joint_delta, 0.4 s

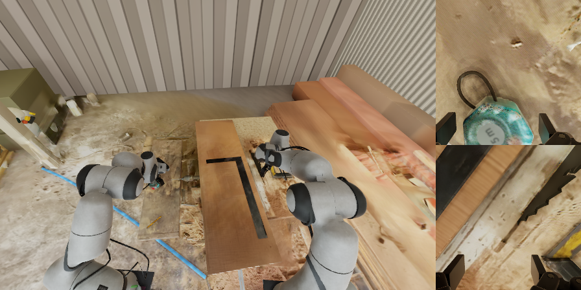R joints 7 27 -4 -105 5 129 -52, 635 -340 127, -3 3 -100, 78 -63 -5, 73. L joints -11 43 12 -113 -10 160 41, 620 413 -50, 9 8 -99, -58 -81 -11, 88. Camera -49 -44 1112, 68 2 -74, 6 -100 2

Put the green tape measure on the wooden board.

R383593539643454438095494 L537508472468486560529499
